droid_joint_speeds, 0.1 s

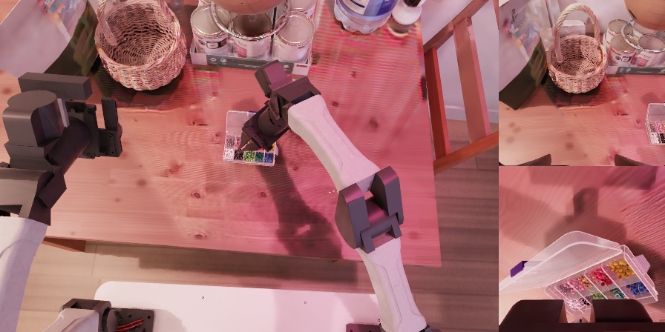R joints 30 146 131 -64 -20 73, 401 43 52, -2 38 -93, -65 -70 -27, 2. L joints -1 71 72 -39 0 0, 343 296 257, 78 -2 -62, -2 -100 0, 74. Camera 72 13 933, 31 1 -95, 6 -100 1

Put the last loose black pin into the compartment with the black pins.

[-0.01, 0.03, -0.11, 0.09, -0.02, -0.01, 1.00, 0.00, 0.00, 0.00, 0.00, 0.00, 0.00, 0.00]
